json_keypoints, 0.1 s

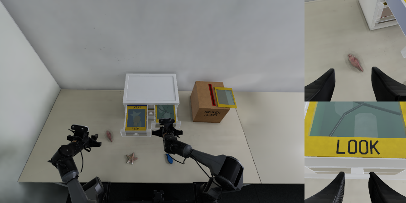R 312 -80 182, 70 1 -72, 1 -100 0, 28. L 231 316 260, 68 -14 -72, -20 -98 0, 45. Camera -100 12 1055, 57 -1 -82, 1 -100 2
{"right": {"points": [228.5, -80.6, 267.7, 311.9, -55.7, 181.6, 312.5, -104.1, 181.8]}, "left": {"points": [148.7, 333.1, 345.6, 224.2, 284.7, 259.5, 237.2, 348.2, 259.6]}}

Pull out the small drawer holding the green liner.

{"right": {"points": [179.3, -80.8, 268.3, 263.0, -62.6, 182.3, 263.3, -99.1, 182.6]}, "left": {"points": [148.8, 333.1, 345.6, 224.1, 284.1, 259.5, 237.4, 348.7, 259.6]}}
